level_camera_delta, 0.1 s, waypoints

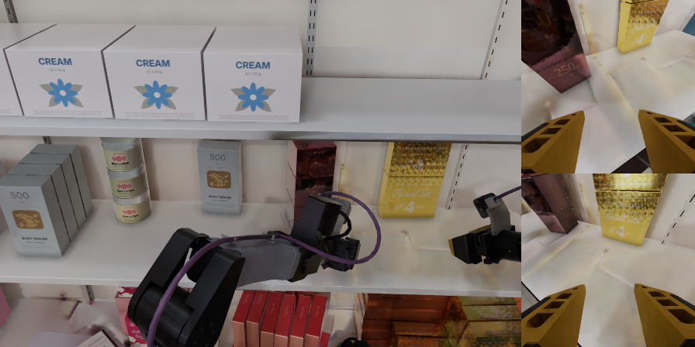R 434 588 713, -45 47 76, 87 6 48, 58. L 154 591 703, 41 51 76, 88 -1 -47, 65. Camera 662, 0 51 86, 100 0 0

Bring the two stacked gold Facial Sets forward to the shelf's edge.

R504504535511483501499 L560491534512512492492
